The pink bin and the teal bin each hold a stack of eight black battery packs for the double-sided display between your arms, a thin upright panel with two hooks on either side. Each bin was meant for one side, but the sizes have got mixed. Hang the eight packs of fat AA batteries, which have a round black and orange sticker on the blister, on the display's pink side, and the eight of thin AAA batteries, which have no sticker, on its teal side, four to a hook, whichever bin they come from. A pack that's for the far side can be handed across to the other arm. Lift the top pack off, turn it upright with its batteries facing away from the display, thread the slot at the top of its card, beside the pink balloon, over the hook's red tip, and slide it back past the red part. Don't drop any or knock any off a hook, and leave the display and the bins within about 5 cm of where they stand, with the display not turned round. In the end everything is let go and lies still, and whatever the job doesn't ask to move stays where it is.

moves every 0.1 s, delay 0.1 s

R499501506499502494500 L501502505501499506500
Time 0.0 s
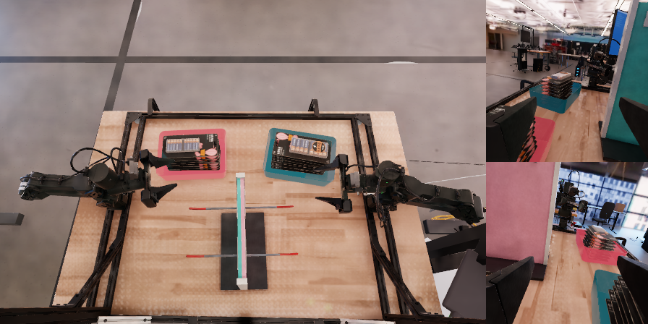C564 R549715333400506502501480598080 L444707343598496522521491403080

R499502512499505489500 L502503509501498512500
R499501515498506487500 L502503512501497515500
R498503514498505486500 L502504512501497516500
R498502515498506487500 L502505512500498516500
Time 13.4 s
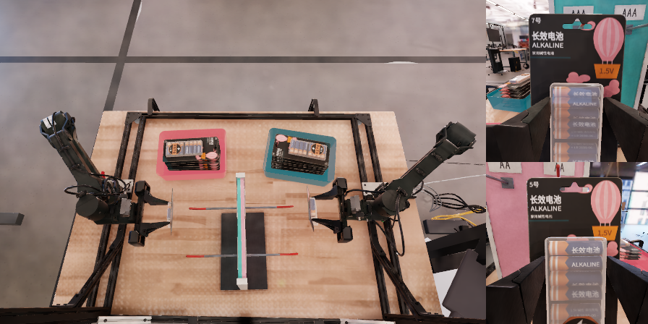C564 R542706311400500503503495600056 L444704310600501503503503400050

R500499497 L500499496499501499490
R499499496500499501490 L501499496498501498490
R499498495499499502490 L501499495498501498490
R499499496499499502490 L501500495499500498490
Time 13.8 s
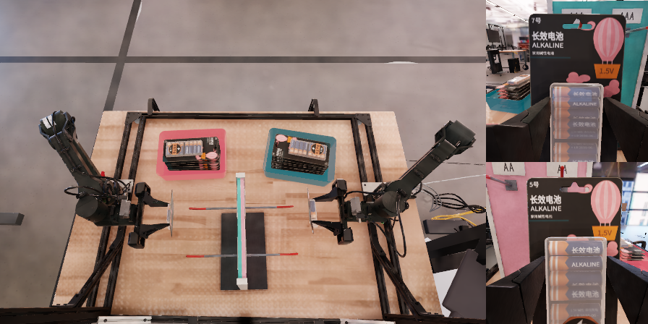C564 R542706310400499502502496600056 L444704309600500503503502400050

R499500496499499502490 L500500495
R499499496499499502490 L500499496499500498490
R497499497 L502500498
R496500499 L504500499
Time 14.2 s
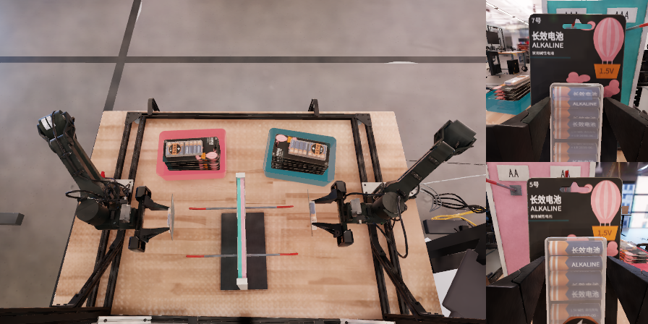C564 R542706308400496501501498600056 L445705306600498503503502400050

R495499500 L505501500
R496499500 L504500499
R496499500 L504499500
R496499500 L504499500
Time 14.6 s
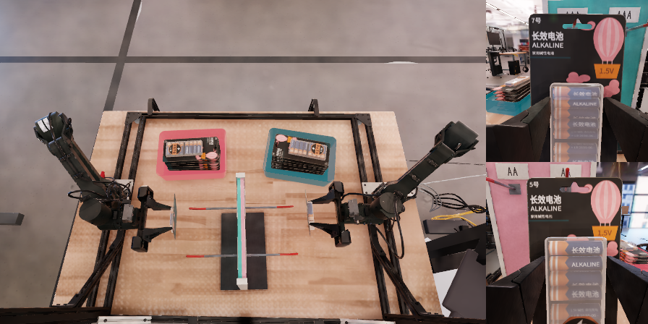C564 R540706308400496501501497600056 L446705307600498503503502400050

R497499500 L503500500
hold
hold
hold
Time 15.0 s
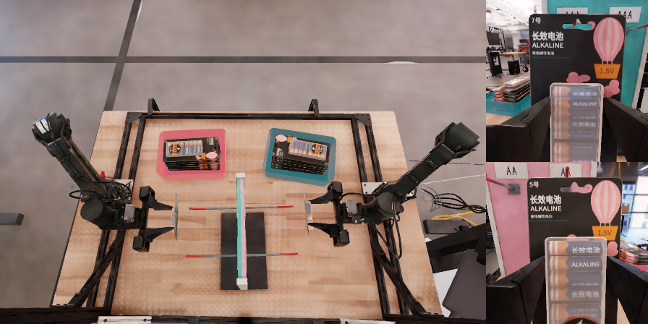C564 R539706308400496501501497600056 L447705307600498503503502400050

hold
R498496498 L503498500
R496494498 L505495500500501501490
R495493498 L507494500
R496493498500499499490 L507495500
R496493498 L507494500
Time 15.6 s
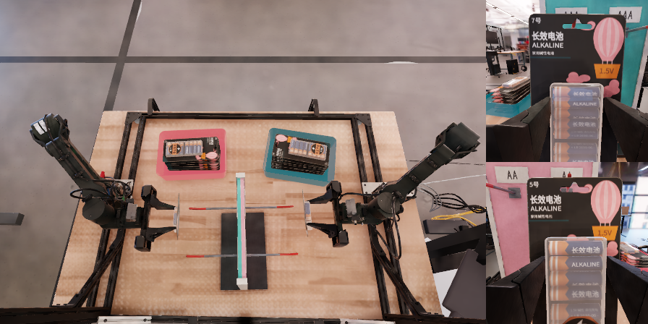C564 R538704307400496501501497600056 L449703307600499502502502400050

R495493498 L507494500
R495492498 L507494500
R495493498 L507494500
R496495498 L504496500
